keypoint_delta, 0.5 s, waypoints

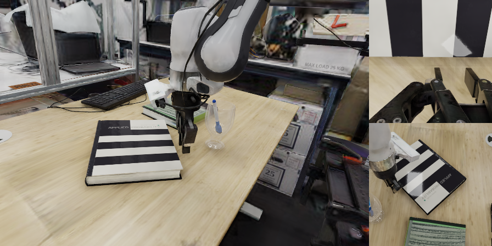R 32 329 561, 5 100 1, -24 0 97, 36. Camera 359, 4 42 91, 99 -10 0

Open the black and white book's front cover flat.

R480512497502500496501499505
